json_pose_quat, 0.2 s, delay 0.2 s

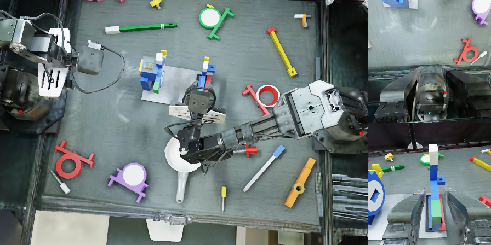R 53 -42 121, 96 -11 -27, -12 -99 1, 30. L -2 271 262, 0 -12 -99, -100 0 0, 32. Camera -272 -11 1031, 23 1 -97, 7 -100 0
{"right": {"position": [0.053, -0.042, 0.121], "rotation": [0.038, 0.794, -0.045, 0.605], "gripper": 0.030}, "left": {"position": [-0.002, 0.271, 0.262], "rotation": [0.043, 0.706, -0.706, 0.045], "gripper": 0.032}}

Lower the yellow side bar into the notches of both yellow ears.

{"right": {"position": [0.016, -0.036, 0.178], "rotation": [0.055, 0.800, -0.036, 0.596]}, "left": {"position": [-0.001, 0.271, 0.262], "rotation": [0.044, 0.706, -0.705, 0.046]}}
